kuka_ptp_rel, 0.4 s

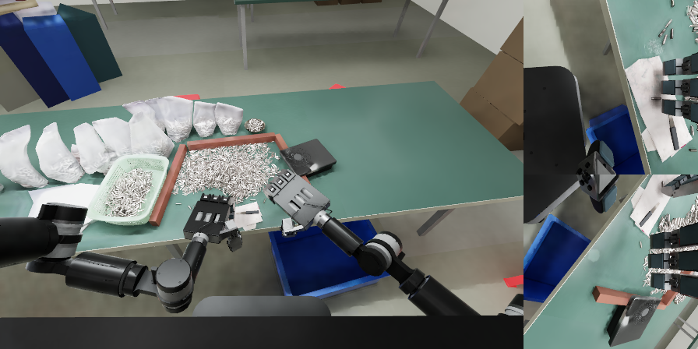R joints 101 -67 -116 -82 36 0 -36, 451 -77 104, 15 -16 -98, -99 -6 -14, 82, tips -110 -53 139, -136 -144 137, -110 -164 137, -86 -184 129. L joints -117 -71 -2 92 46 -89 85, 407 107 46, -22 -6 -97, 83 50 -23, 105, tips -112 46 142, -152 164 132, -127 186 132, -101 204 124. Torso joints 13. Base. Camera 43 0 808, 63 0 -77, 0 -100 0

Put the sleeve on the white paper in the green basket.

R: PTP_REL {A1 -3.25, A2 1.93, A3 1.80, A4 -4.26, A5 0.55, A6 1.25, A7 0.00}
R: GRIP(79.5)
R: SET_index({index_x 1.7, index_y 1.9, index_z 0.3})
R: SET_middle({middle_x 1.4, middle_y 1.7, middle_z 0.3})
R: SET_ring({ring_x 1.3, ring_y 1.7, ring_z 0.3})
L: GRIP(104.3)
SET_base({forward 0.0, left 0.0, turn_left -0.15})
